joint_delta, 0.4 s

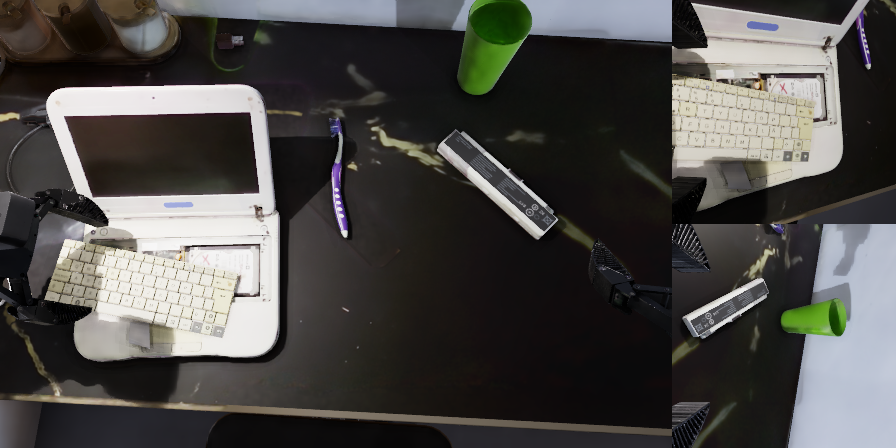R joints 22 -12 -30 -154 2 73 46, 373 -339 188, 78 20 -59, 25 -97 0, 105. L joints 14 57 5 -110 0 7 -77, 329 300 79, 2 -56 -83, -100 2 -4, 105. Camera 153 -10 814, 32 2 -95, 5 -100 0

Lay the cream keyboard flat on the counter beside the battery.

L441509432539478439477500
